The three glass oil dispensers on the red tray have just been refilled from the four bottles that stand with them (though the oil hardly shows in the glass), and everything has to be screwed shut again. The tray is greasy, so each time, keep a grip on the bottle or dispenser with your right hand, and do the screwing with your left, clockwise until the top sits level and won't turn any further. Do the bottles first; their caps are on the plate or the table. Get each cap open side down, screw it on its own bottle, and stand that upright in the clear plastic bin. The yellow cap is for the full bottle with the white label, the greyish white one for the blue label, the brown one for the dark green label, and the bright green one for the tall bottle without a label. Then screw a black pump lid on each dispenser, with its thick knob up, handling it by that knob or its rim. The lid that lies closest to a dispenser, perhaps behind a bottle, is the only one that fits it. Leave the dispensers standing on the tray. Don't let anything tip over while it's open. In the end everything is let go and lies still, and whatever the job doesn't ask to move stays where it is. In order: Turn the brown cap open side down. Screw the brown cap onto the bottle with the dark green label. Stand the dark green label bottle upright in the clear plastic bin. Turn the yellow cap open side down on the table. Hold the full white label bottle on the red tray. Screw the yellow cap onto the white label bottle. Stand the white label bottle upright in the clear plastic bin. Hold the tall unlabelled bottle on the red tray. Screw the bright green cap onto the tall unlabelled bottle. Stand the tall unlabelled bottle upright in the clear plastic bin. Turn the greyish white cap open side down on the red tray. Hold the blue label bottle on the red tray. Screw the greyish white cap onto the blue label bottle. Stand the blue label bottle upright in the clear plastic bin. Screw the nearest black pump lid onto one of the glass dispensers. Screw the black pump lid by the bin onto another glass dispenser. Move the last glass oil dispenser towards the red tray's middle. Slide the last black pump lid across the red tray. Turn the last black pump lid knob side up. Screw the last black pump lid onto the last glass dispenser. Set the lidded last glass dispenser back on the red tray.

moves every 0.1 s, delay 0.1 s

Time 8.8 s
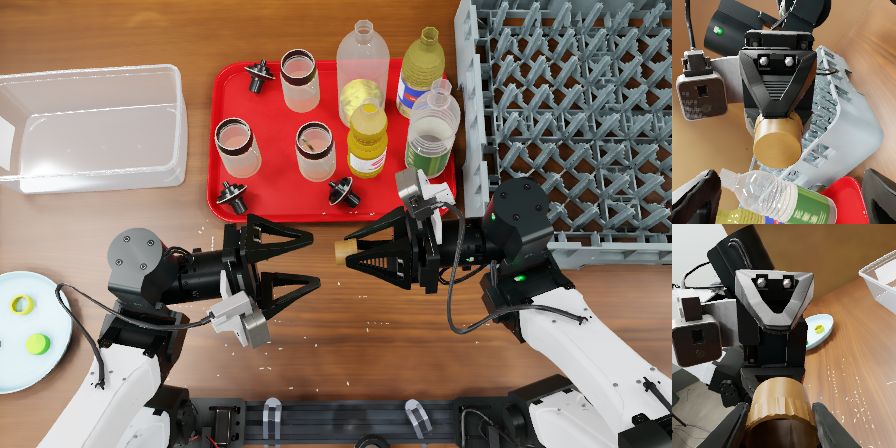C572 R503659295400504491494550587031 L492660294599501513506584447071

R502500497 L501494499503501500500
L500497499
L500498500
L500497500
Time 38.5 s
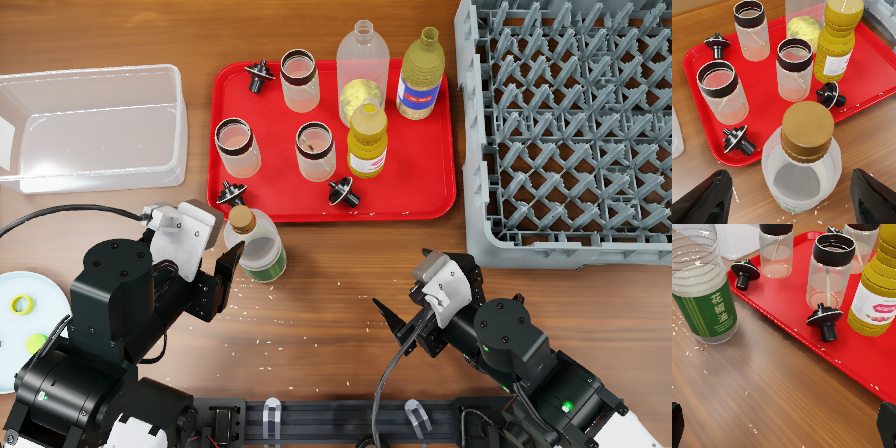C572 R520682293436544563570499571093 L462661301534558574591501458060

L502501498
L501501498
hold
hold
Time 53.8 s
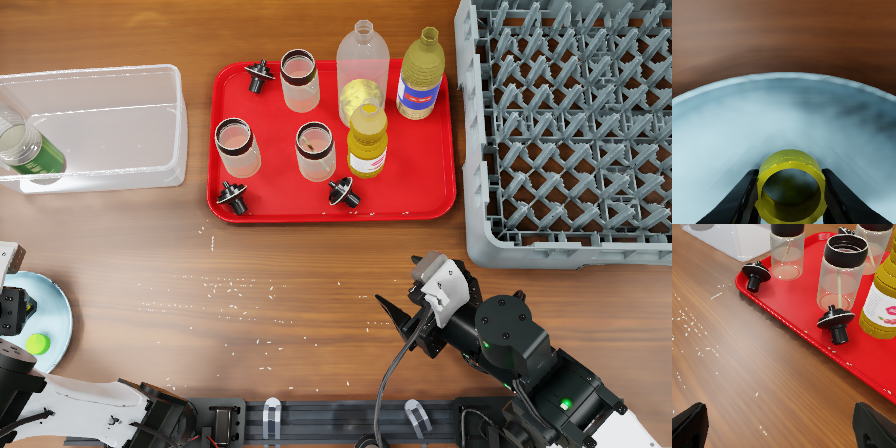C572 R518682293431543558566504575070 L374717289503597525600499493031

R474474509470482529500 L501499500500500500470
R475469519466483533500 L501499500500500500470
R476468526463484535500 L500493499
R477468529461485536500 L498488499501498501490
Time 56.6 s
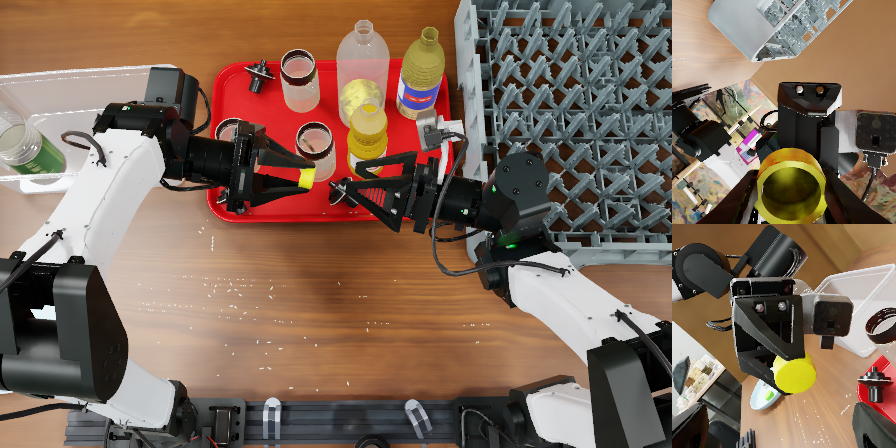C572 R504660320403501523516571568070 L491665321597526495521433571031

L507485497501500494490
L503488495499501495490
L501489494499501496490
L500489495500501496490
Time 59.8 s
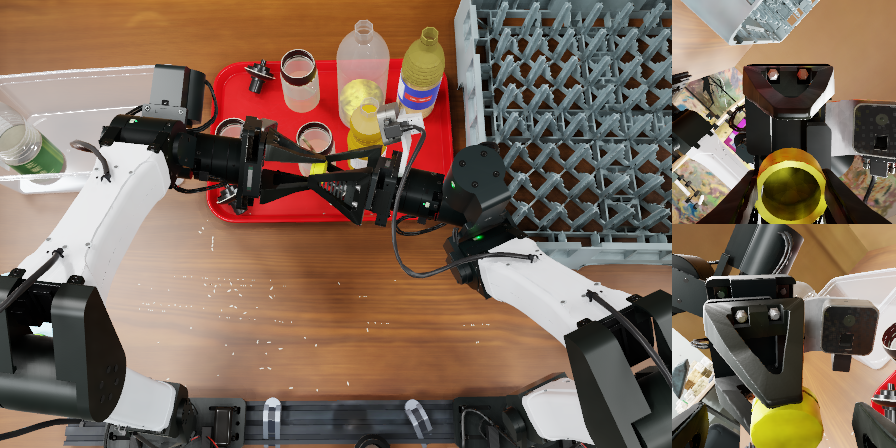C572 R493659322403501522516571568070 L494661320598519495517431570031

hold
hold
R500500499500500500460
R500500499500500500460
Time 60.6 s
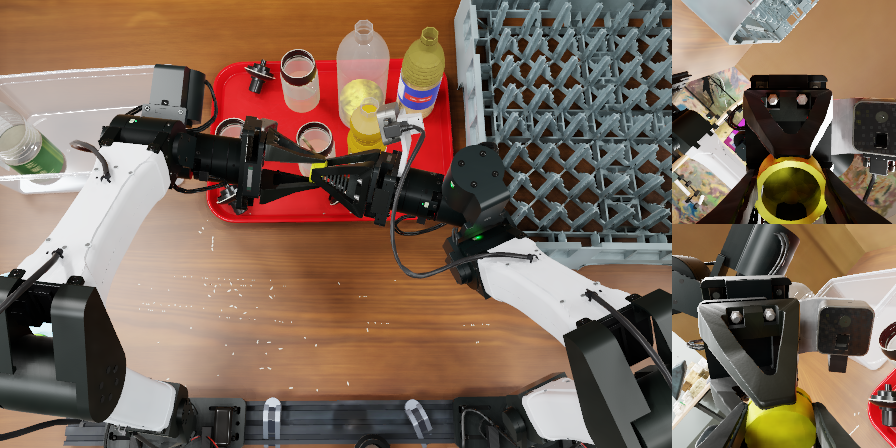C572 R493659322403501523517571568031 L494660320598519495517431570031

R500499499500499500470
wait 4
L500500501500500500522
L500501501500500500522
L500501500500500500519
L500502499
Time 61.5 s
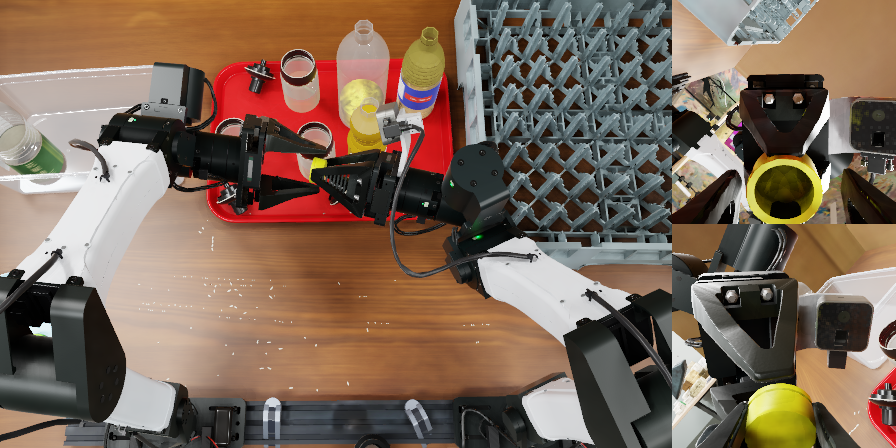C572 R493659322403501523517571568031 L494660321598519495517430570051

L500502499
L500502499
R500499500 L500502499502500500500
R500499499 L500501500504501500500
R503499498 L497504502512502502500
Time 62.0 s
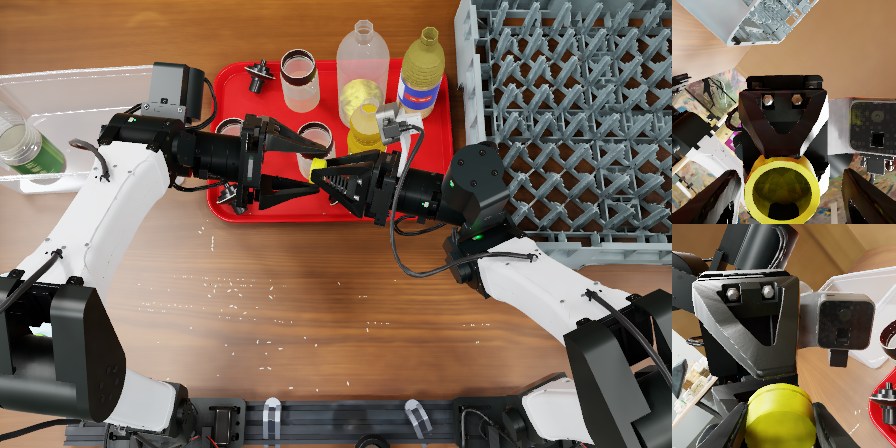C572 R493659322403501523517571568031 L494660321598519495517430569052

R506499498502500501490 L493506504519502504500
R513500500501506499490 L480512502519502514500
R518502502500512497490 L467519498515501523500
R523515507489524491490 L448525492518500535500
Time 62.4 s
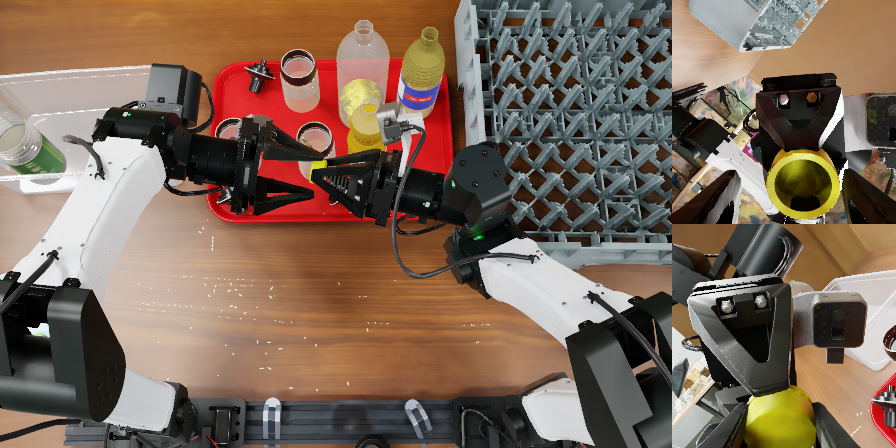C572 R493658321403501523517571568031 L491661318596527495524426563052

R524526512481535487490 L435529486521500545500
R515541504471539483490 L427524479526501551500
R505550494465540481490 L423517476529502554500
R495556484460539480490 L421519472528502556500
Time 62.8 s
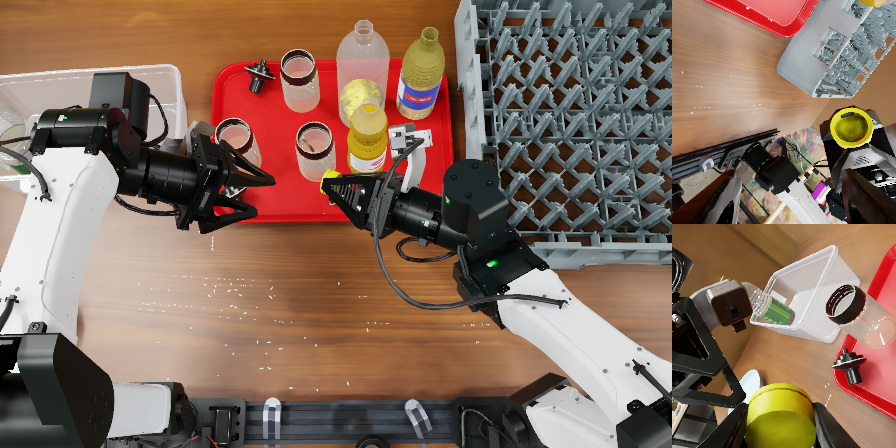C572 R496667318413527542545580540031 L472665313578563507552430549052

R488549482461539480490 L420525468524501557500
R481542481463538480490 L420529466521501557500
R477548478462537479490 L420527469522501557500
R478555474462536476490 L427525471521500553500
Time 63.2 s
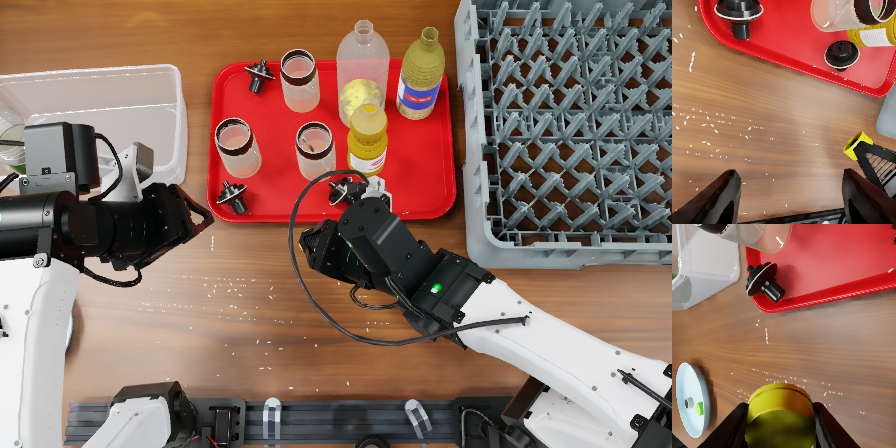C572 R489687305441571538573567487031 L451668304536587534585454528052

R477556471462535474490 L433522472519499549500
R483552474468531473490 L446519478515497538500
R488550476473527473490 L457517484511496529500
R497542482481520478490 L471513491505496519500
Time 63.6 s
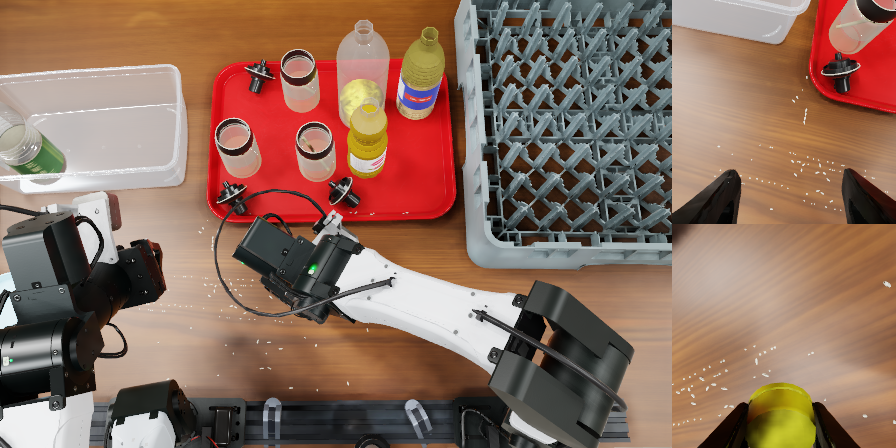C572 R483705293480597513580523445031 L434670296497580560597488520052

R500536486487514483490 L481513495500496511500
R503527491493508489490 L488511498498497506500
R502521494497505494490 L491510498497497503500
R503516496499503497490 L493510498497497502500
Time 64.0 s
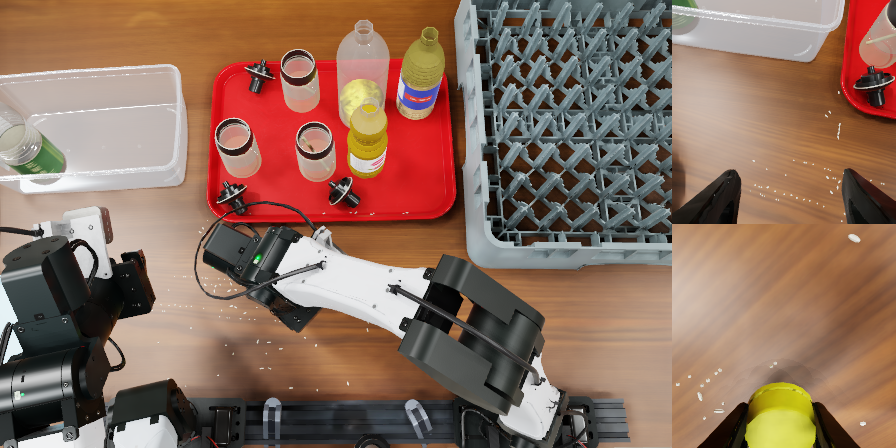C572 R482715289498600500574502433030 L429671295488575565598497522052

R503513497499502497490 L494510498497497502500
R504513497499501497490 L494510498497497502500
R505512497499501496490 L495508498497498501500
R505511497499501497490 L497504499
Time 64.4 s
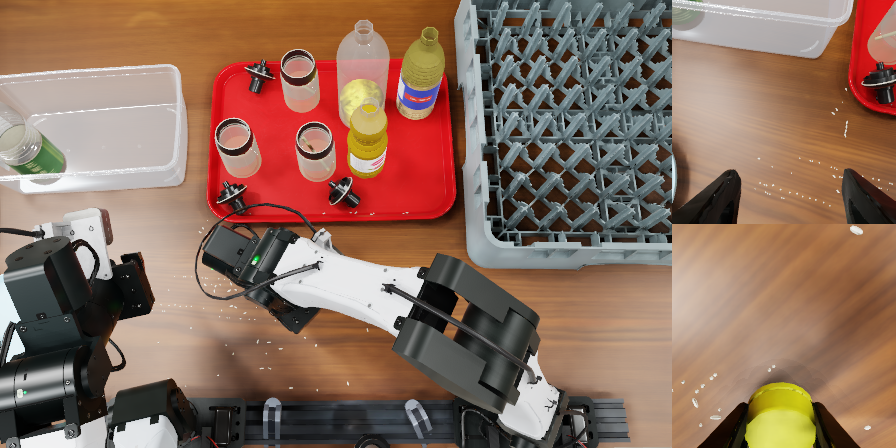C572 R482716289498600500573501432030 L428672295486576563597499523052

R505511497499501497490 L499503500
R505511497499500497490 L500503500
R505510497499500497490 L500502501
R505507497
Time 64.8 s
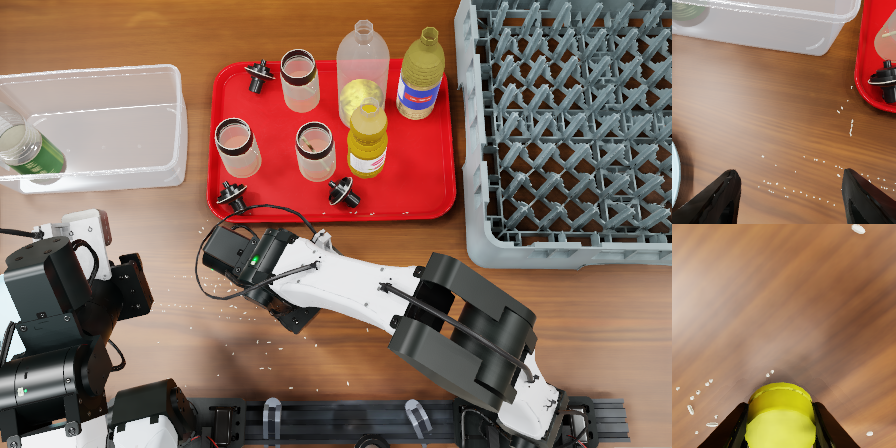C572 R482717289499600499573500432030 L427673295485577562597500524052

R504504498
R505503498
R504503498
R504503498
R504503498
R504503498
R504503498
R504503498
R504503498
R504503498
R503502499
R502501499
R501499500
R500498500
R499498501
R499497501
R498497501501500499540
R498497501501500499540
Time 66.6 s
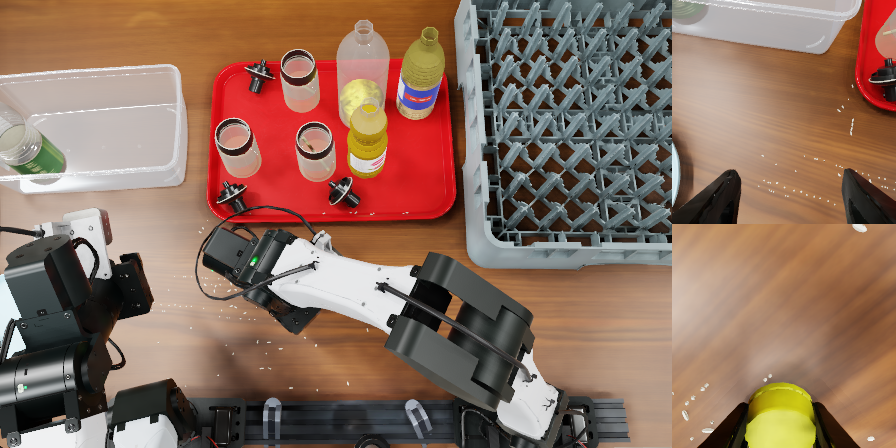C572 R482717289499600499573500432034 L427673295485577562597500524052

R499490505503498499536
R500481511506496499506
R508467525515487497500 L503502502500492493520
R513453538523478496500 L506505504500484485520
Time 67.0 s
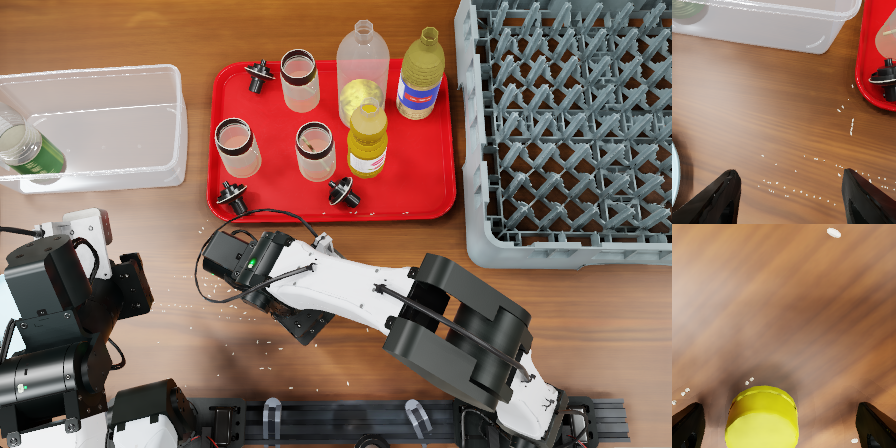C572 R484717288504600499574496433073 L427673295485577562597500524057

R524441551532465495508 L522514509495477474510
R534435559538456493508 L536520514491472466500
R543444559540451490505 L552527514484468465500
R546453560539449487500 L561528512480465466500
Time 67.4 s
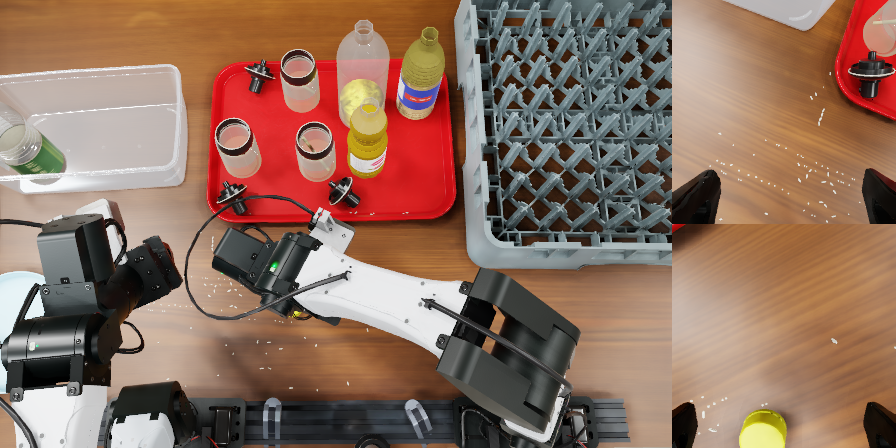C572 R491705299503596528592509461081 L436680297495586551590481540071

R542461556538450488500 L566530504477461473500
R536465551537450489500 L567532497476458479500
R529465547537452491500 L567532487477460488500
R524467543537453493500 L565532480478462494500
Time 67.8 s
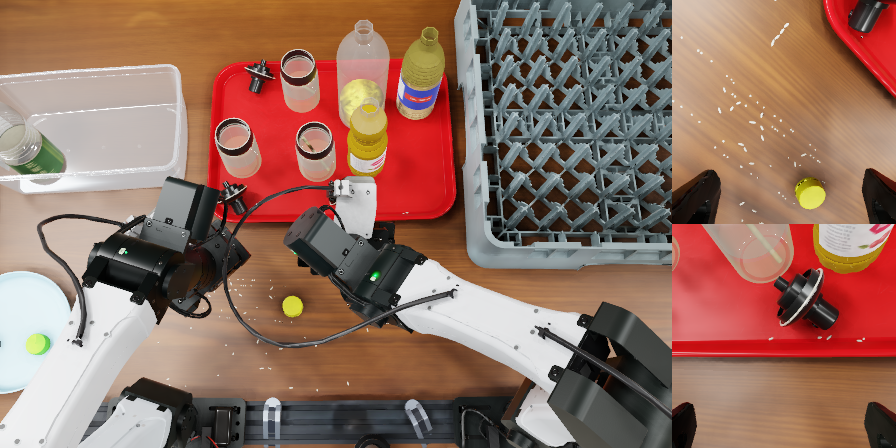C572 R501695317481576562598516511082 L458694297506597522570480569071

R525465543536462495500 L556529477482470500500
R527464543534471497500 L547525476486477503500
R525467535527482497500 L533514482492485503500
R522470527521490498500 L523507487495491502500
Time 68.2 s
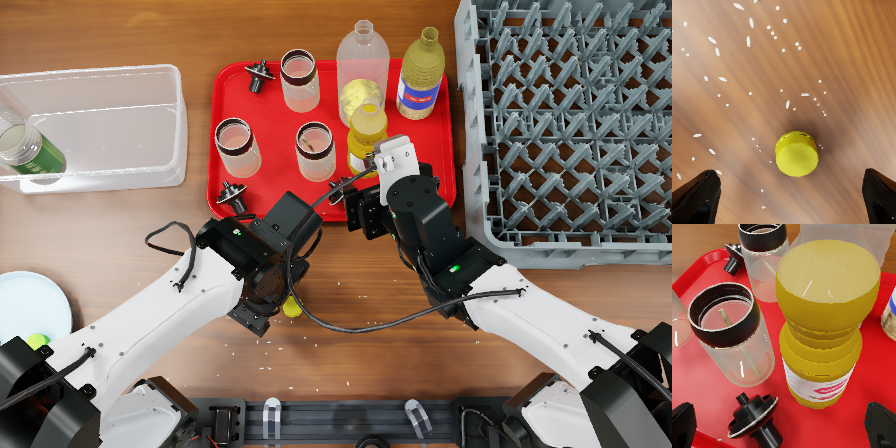C572 R512685335461548578591507541082 L476705289500600501553499584071

R510480513513493499500 L513500495499494500500
R504488505507495499500 L508498498500496500500
R500494500503496499500 L506497499
R501494501503497499500 L505497499
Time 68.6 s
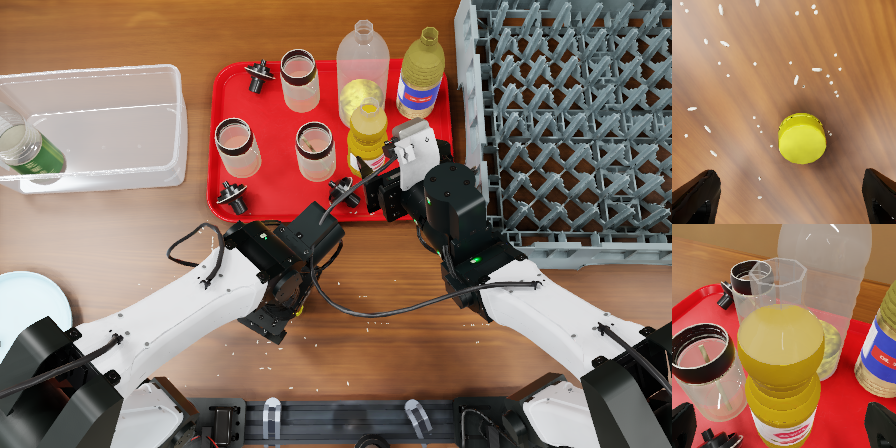C572 R516681340457539582589501546082 L479706287498600499549502587071

R502493502503498500500 L505497499
R502493502 L504497499
R501494502 L503498499
R500494501
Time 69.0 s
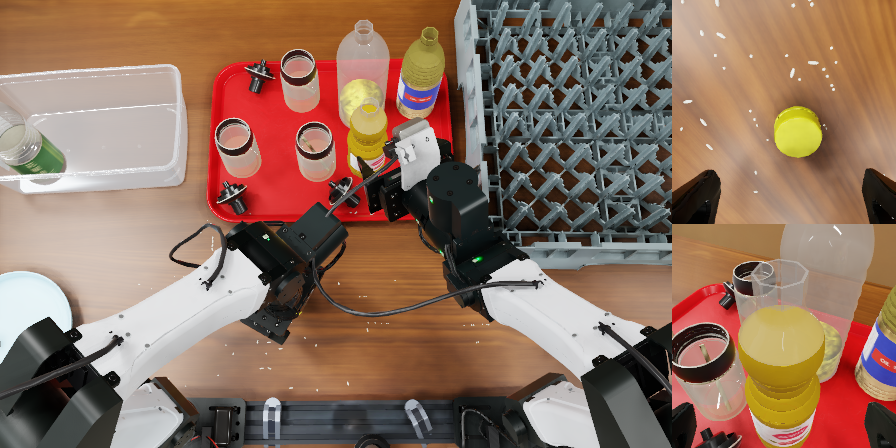C572 R516680340456538581588500548082 L480706287499600499548501588071

R501495501
R501496501
R500496500
R500496500
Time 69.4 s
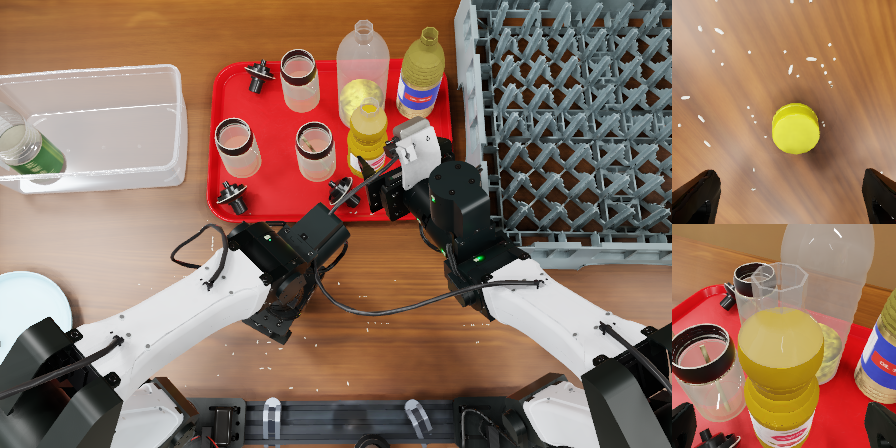C572 R516680340455538581588499548082 L481706287499600499548501588071

R500496500
R500496500
R500497500
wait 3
R498500502 L499502500
R497501504499501500500 L498505500499501500500
R493504511 L497513500498501501500
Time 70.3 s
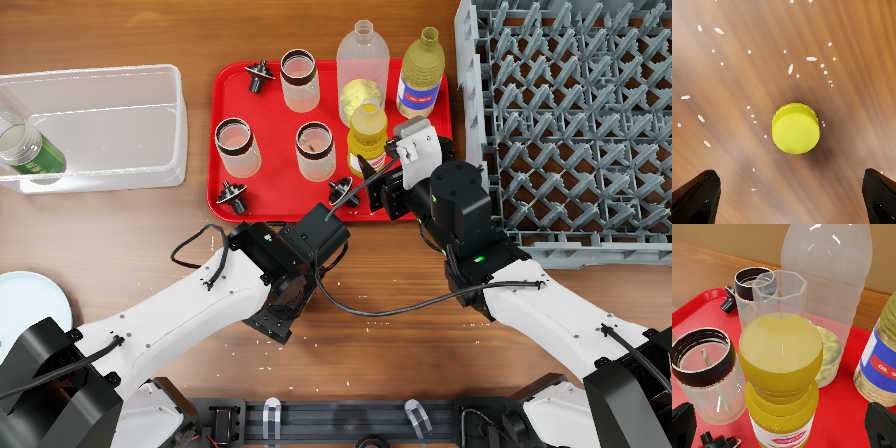C572 R516679340455537582588499548082 L481706287499600499548501588071

R488506517 L495520498
R483508525 L495528498
R482506529 L492533495497501502500
R484504526 L491532495497501502500
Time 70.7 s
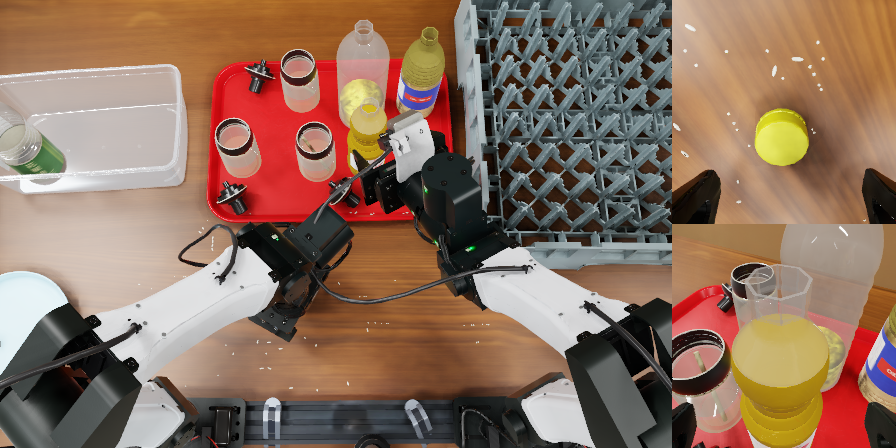C572 R514682344455538581588500548082 L482711288500600500548500588071

R487503521501500500500 L492527495
R490501515 L493519496
R492499512 L492514496498500501500
R493499509 L492510495
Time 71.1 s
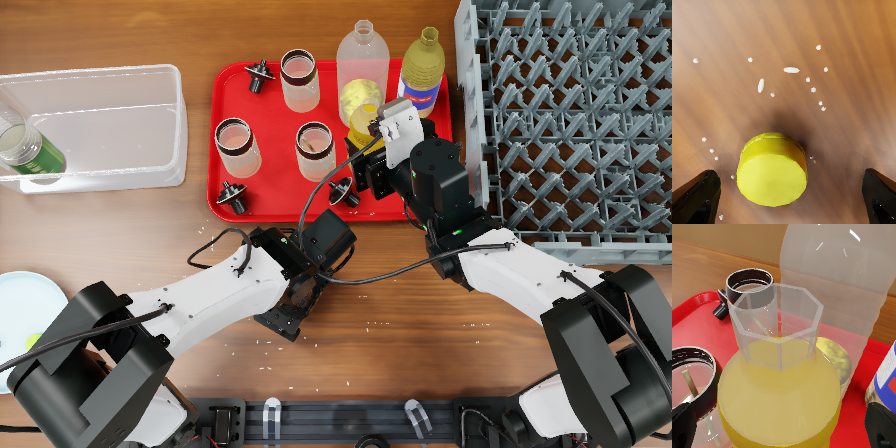C572 R511683349455537581588500548082 L483717289500600500549500587071

R494499508 L491508494
R494500508 L490508494
R494500508 L490508494
R494499507 L490508494
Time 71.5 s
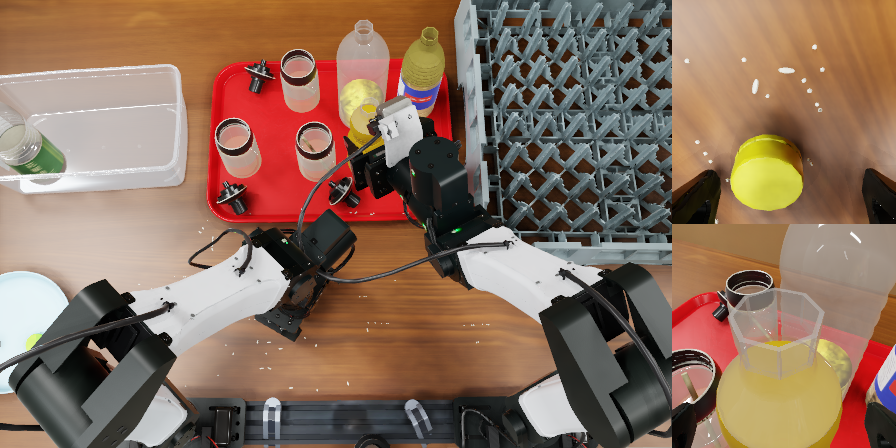C572 R511683349455537581588500548082 L483718289500600500549500587071

R496499505 L492505495
R497500503 L496503496
R498501501 L496503496
L496503496
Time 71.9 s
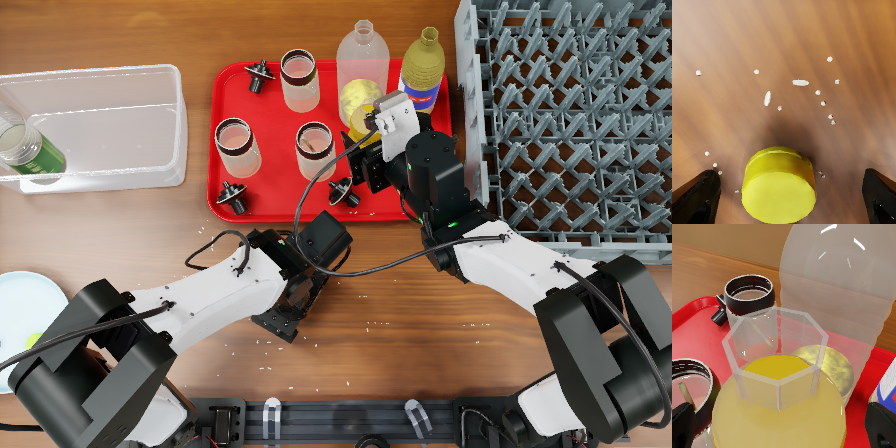C572 R510683351455537581588500548082 L482718289500600500549501587071

L496503496
L496503496
L496503496
L496503497
L496503497
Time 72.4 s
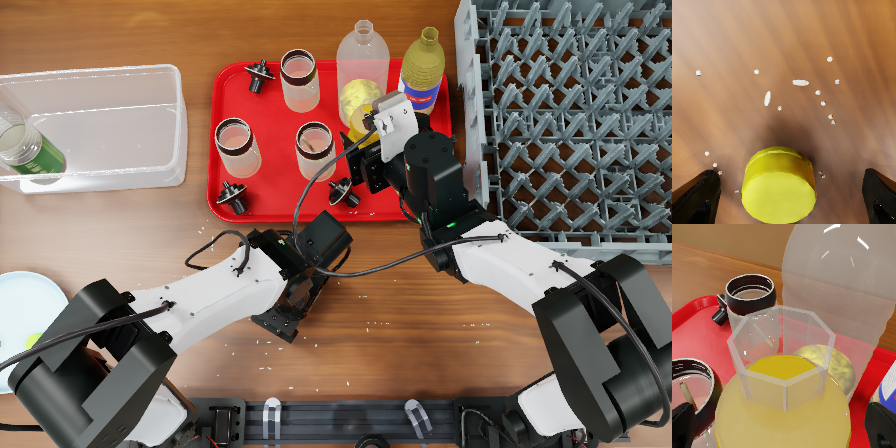C572 R510683351455537581588499548082 L482718289500600500549501587071

L496503496
L496503496
R500500500500500500460 L496503496499500501460
R500500500500500500460 L496503496499500501460
R500500500500500500460 L495503496499500501460
R500500500500500500460 L495503495498500501467
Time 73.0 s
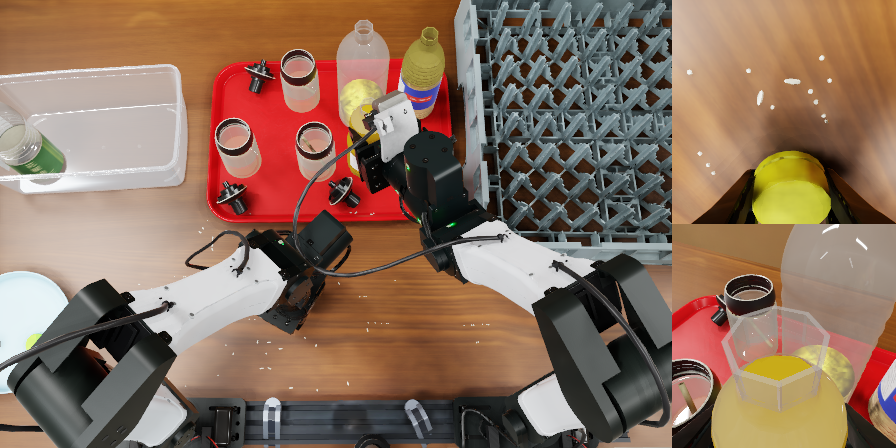C572 R510683351456537582588499548053 L482719289501600501549499587032

R500500500500500500460 L495503495498500501469
R500500500500500500460 L495503495498500502469
L495503495498499502469
L495503495
L495503495
L496503496
L496503496
R500497500 L496497497499500501490
R499493501501500501490 L497492498500500500490
R499480501 L491480494501502500490
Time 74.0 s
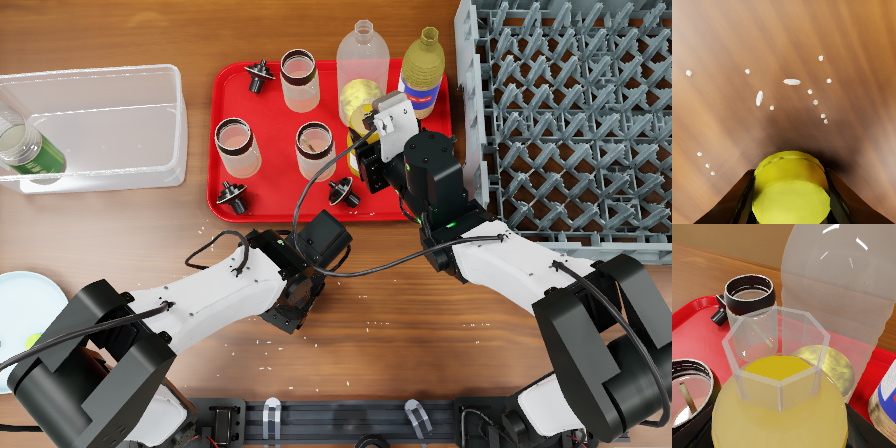C572 R510683351456537582588499548053 L482718289500600500549500587032

R498467502503500502490 L487468493503503498490
R499444499504499503490 L477456491506505496490
R500423497507498504490 L467452489508507495490
R502400496510497506490 L455452490510510498490
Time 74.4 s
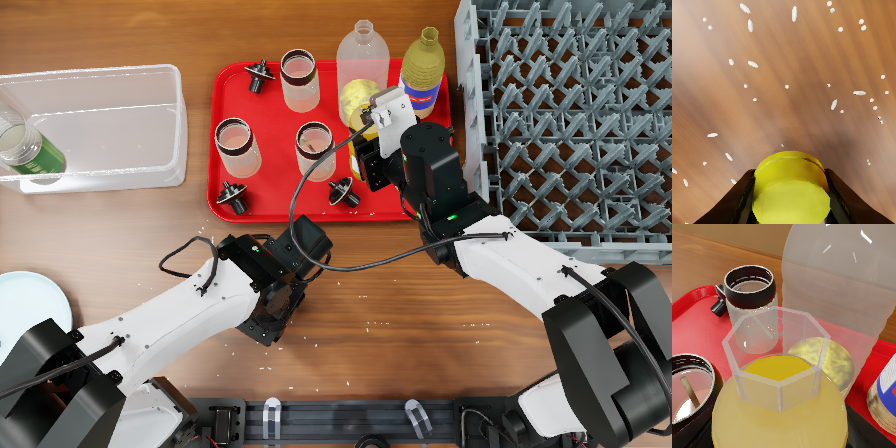C572 R510682350457545579588499548053 L473710282498600497550504586032

R502382496514496508490 L449453495511513500490
R499387489513492508490 L448453509514514502490
R495401481511488507490 L447452521516515504490
R485433472507485505490 L450447535521514503490
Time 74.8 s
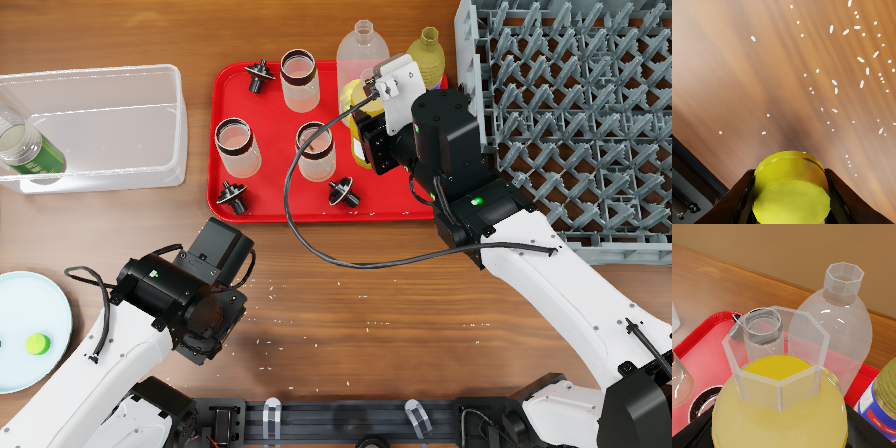C572 R510660348454544577586499552053 L454697277498600502553500585032

R476457466505483504490 L452441545524512503490
R464477460505483504490 L452443542523508504490
R453486453506482505490 L453447535520504505490
R449495447506483506490 L464458525516501505490
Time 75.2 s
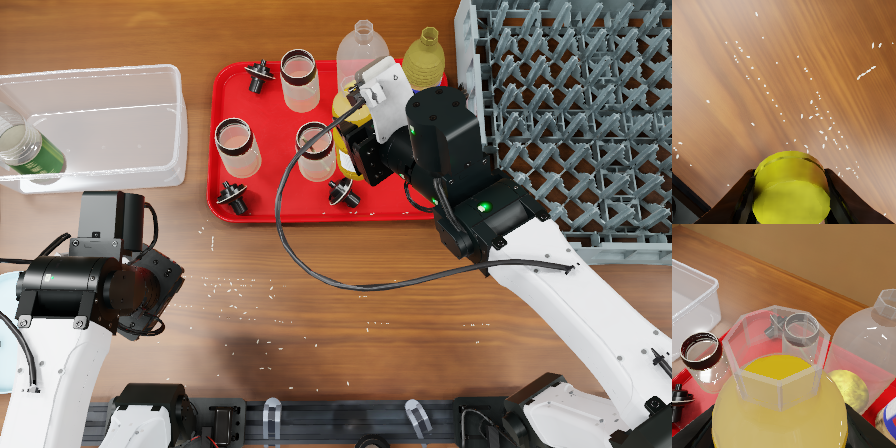C572 R501655339444545569577499563053 L437684288496598519553486584032

R453507445504484505490 L473466520513500504490
R455514446503486503490 L486474515510501503490
R456515449502488503490 L493477514509502502490
R459518455501489503490 L497479514509502502490
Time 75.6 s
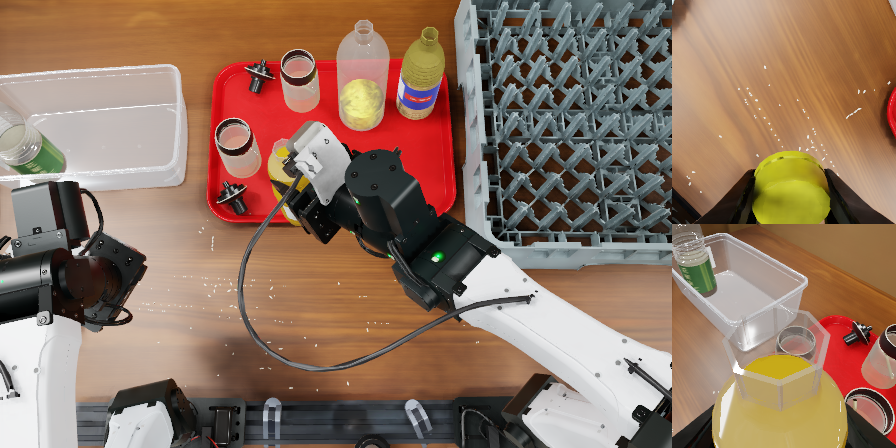C572 R482660321429541556561498579053 L429679290492597524551483584032

R463526460500490502490 L498480513509502502490
R476534470499494501490 L498480513509501502490
R485535478499496501490 L498480513509501502490
R496535490 L498484510507501501490
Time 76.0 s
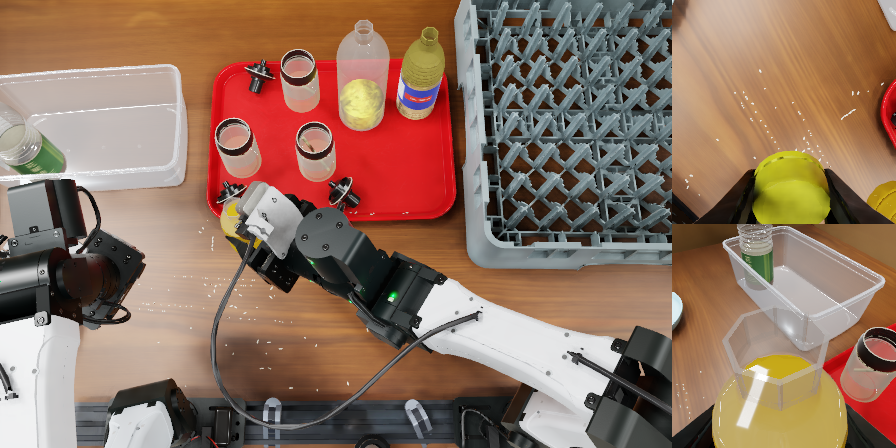C572 R468670307421540546550498587053 L428677292492596527552481583032

R502533497 L499490505504501501490
R505530500 L500494502
R505528500 L500497501
R504520500500501502490
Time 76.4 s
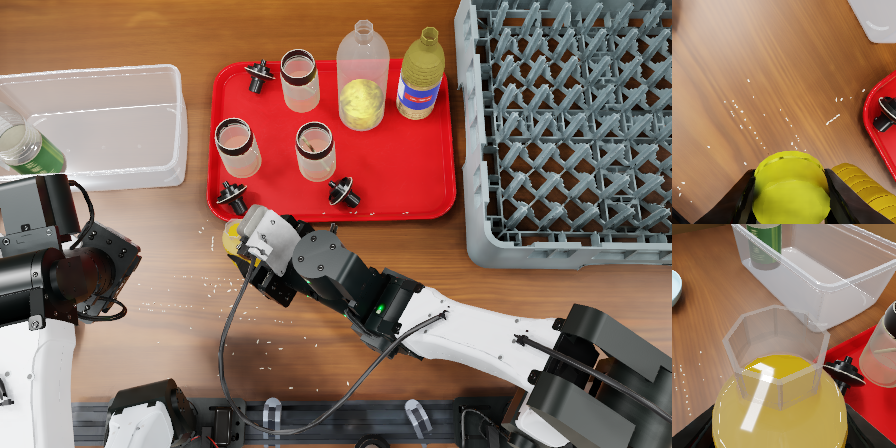C572 R467682306421540545549498587053 L428674293492595531553478582032

R503514500500501503490
R505513499
R506514498499501500490
R507513498
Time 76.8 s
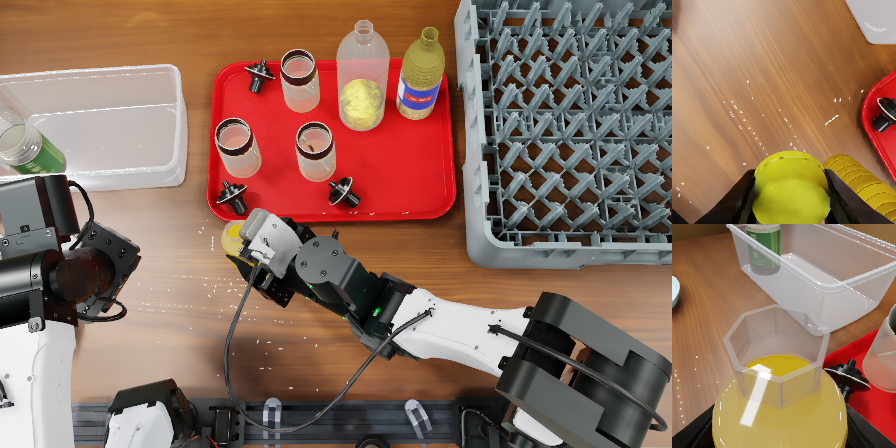C572 R465684306419535547549498587053 L428674293491595532553477582032

R508513497
R510519496498501497538
R512524495497501497538
R513536494498501498529
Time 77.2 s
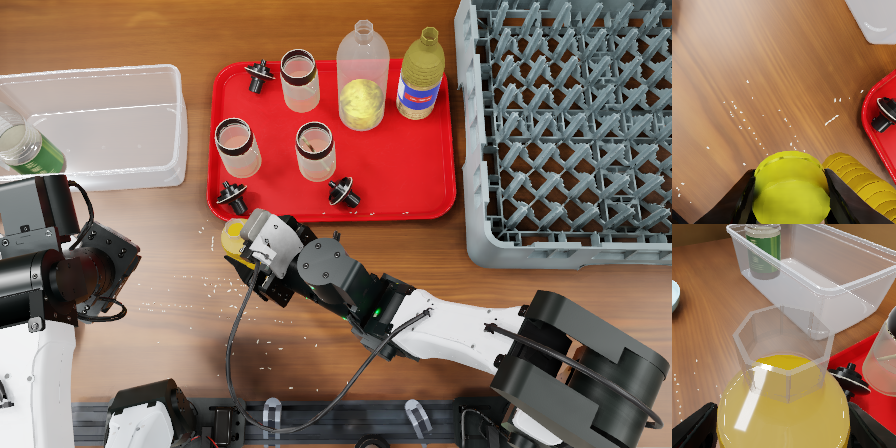C572 R465684306418533547549498587074 L428674293491595532553477582032

R514546493498501498500
R513549494499500499500
R510544495500500501500
R508532497500500502500
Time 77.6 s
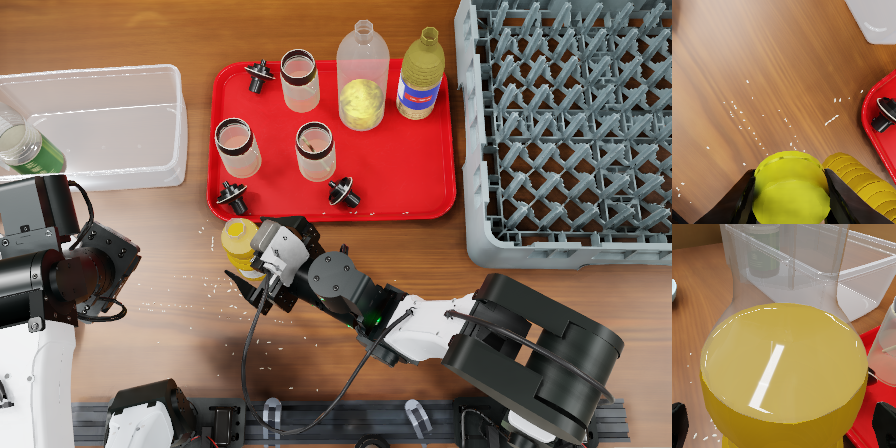C572 R466692306417527548550498587089 L428674293491595532553477582032

R508526497499500500500
R508518496
R509514496497500497500
R509513496497500497500
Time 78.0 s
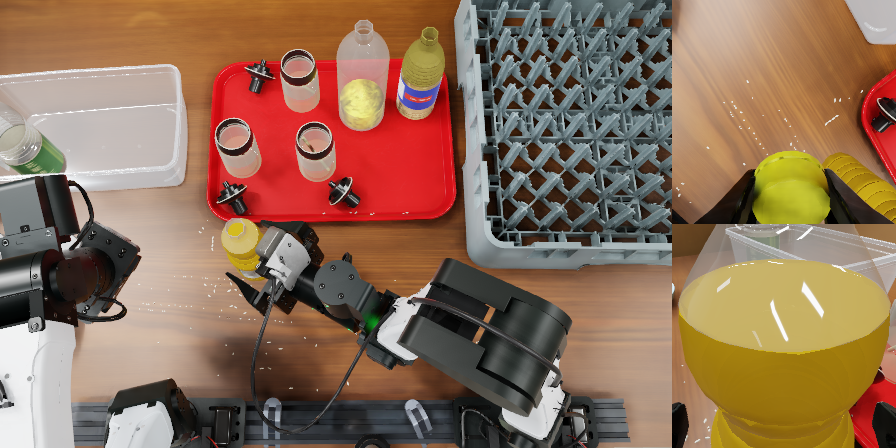C572 R465696307416522549550498587089 L428674293491595532553477582032

R509512496497500497500
R509512496497500497500
R507510497498500497500
R505506498
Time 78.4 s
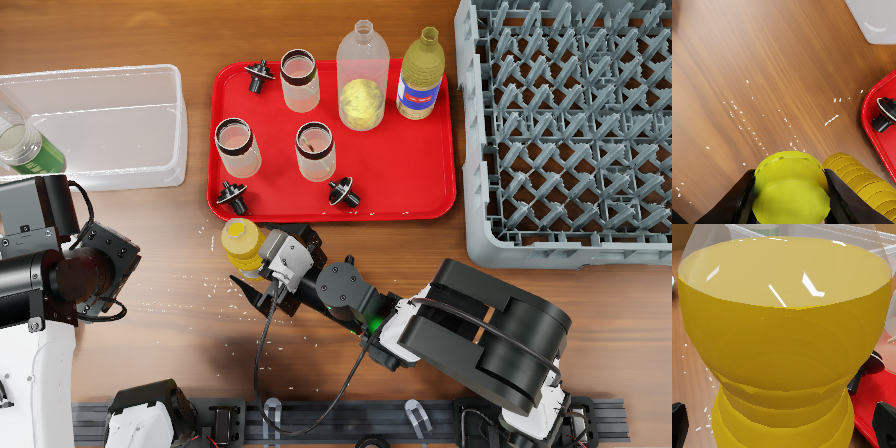C572 R467697306416524549550498587089 L428674293491595532553477582032

R503504499
R501502499
hold
hold
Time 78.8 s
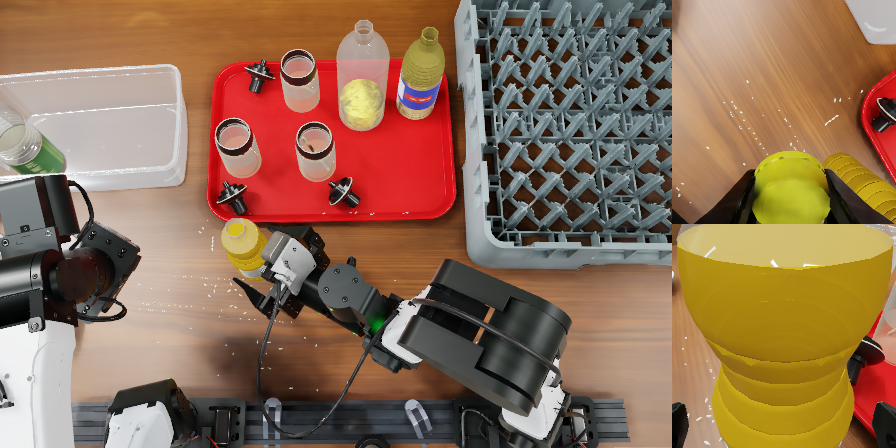C572 R468699305416525549550498587089 L428674293491595532553477582032

R500500500499500500460 L502495502501493497490
R500500500500500500460 L504490504502486495490
R500499500500500501460 L517481507500479491490
R500499500500500501460 L530477507496475487490
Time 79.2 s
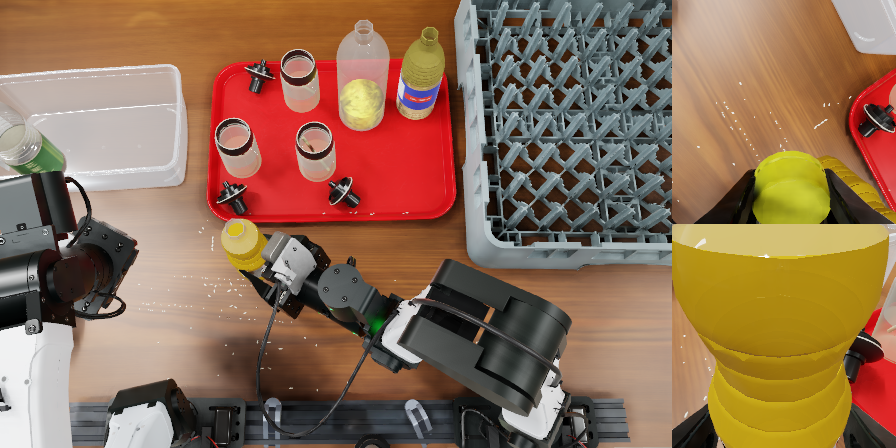C572 R468699305417526549550499586059 L430670295493594534545473585032

R500499500500500500460 L547476510491473485490
R500499500500500500460 L557477511488471485490
R500500500 L564488513484472489490
R500501500 L566498513481472492490
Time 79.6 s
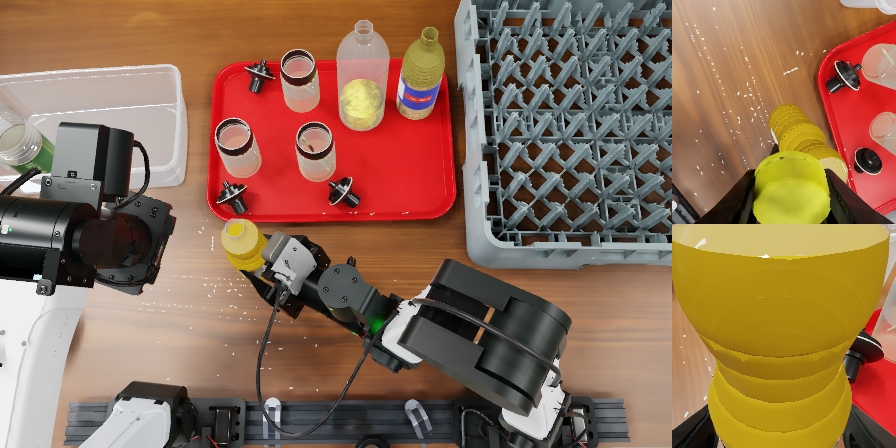C572 R468699305417526549550499586058 L448661298502597524529477593032

R500502500 L559509511481476497490
R500503500 L552514508483480501490
R500503500 L537513503487486502490
R500503500 L525512500490491503490
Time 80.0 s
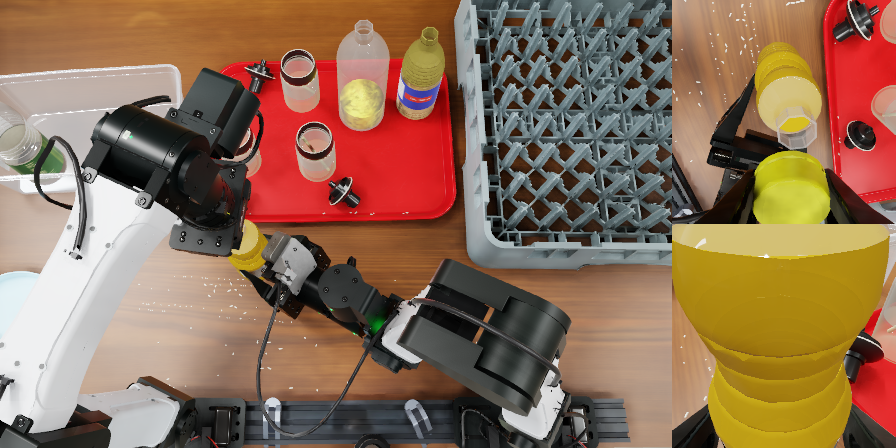C572 R468699305417525549550499586058 L468662303503600507513493599032

R500503500 L511508498494494502490
R500503500 L504506497495497502490
R500503500 L500505496496498502490
R500503500 L500505496496499502490
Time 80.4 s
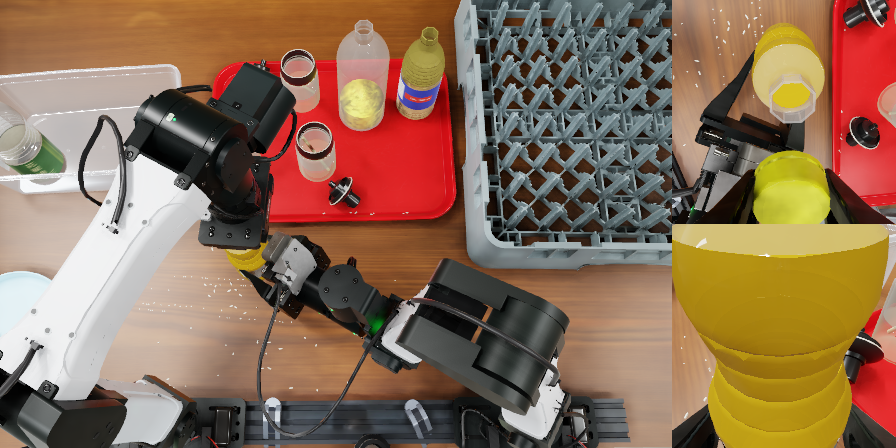C572 R468699305416525549550499586058 L473664304502600503507497600032

R500503501 L500506496496499502490
R500503501 L500506496496500502490
R500503500 L500505497497500502490
R500503500 L500503497
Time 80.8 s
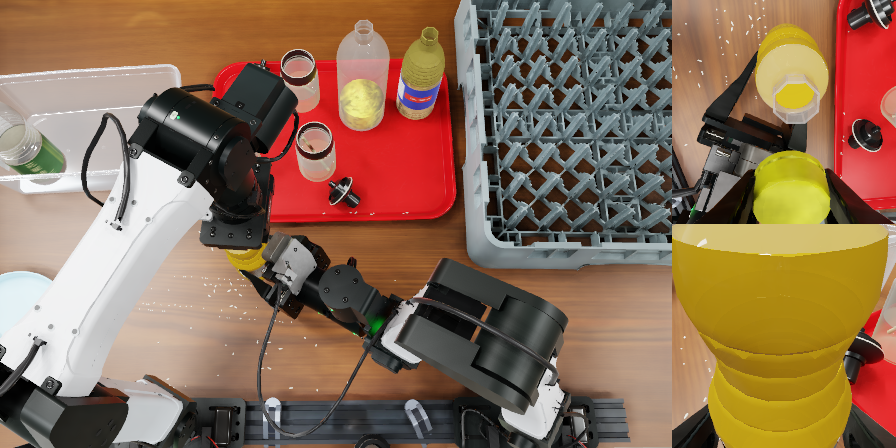C572 R468699305416525549550499586058 L473664304501600501507499600032

R500502500 L499502498
R500502500 L499501499
R500502500
R500502500
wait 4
L498502500500499500490
L496503500499498500490
L491506502499495500490
L486509502499493501490
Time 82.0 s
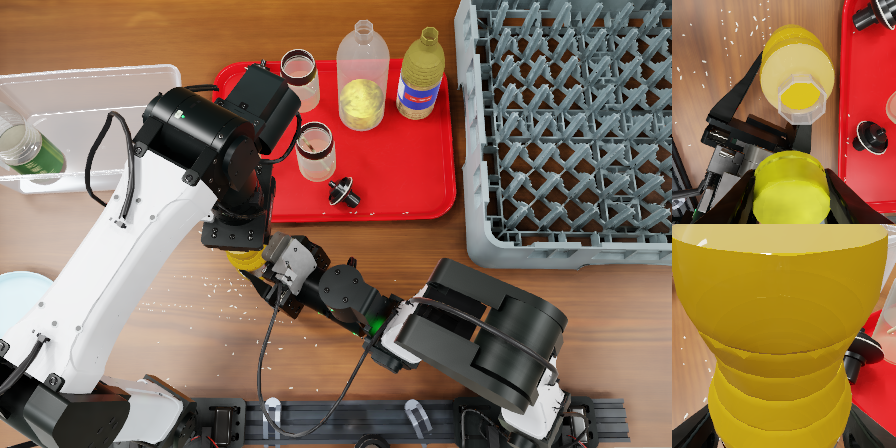C572 R468699305416525549550499586058 L473665303500600500507500600032

L483511504499491501490
L482511505500491500490
L486508505501493500490
L490506504501495499490
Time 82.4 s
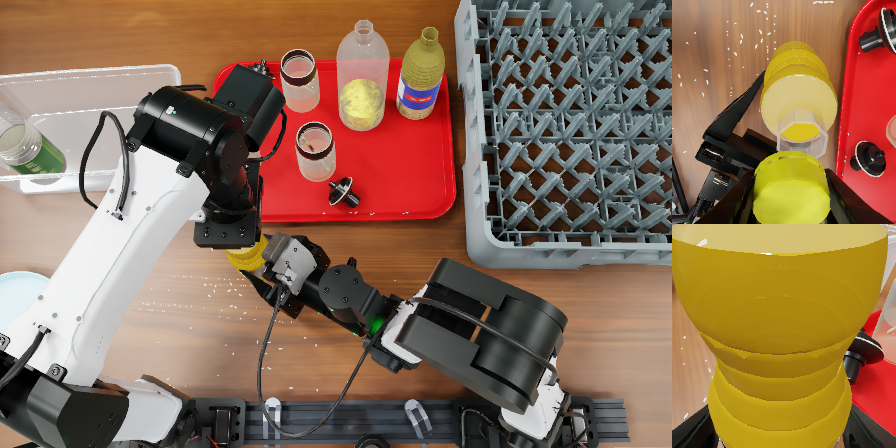C572 R468699305416525549550499586058 L469668304499600497499503600032

L494503502502497499490
L495501501502498499490
L496500500
L497499501
